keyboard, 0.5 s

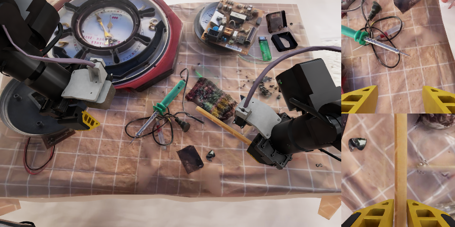R 176 499 160, -26 96 15, 64 5 76, 11. L -149 420 209, 51 85 -12, -23 0 -97, 44. Camera 556, -1 90 43, 100 2 0

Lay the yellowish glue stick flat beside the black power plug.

R> a43 r20 s12 q13 x5 L> d52 r10 s3 e2 j1 x1
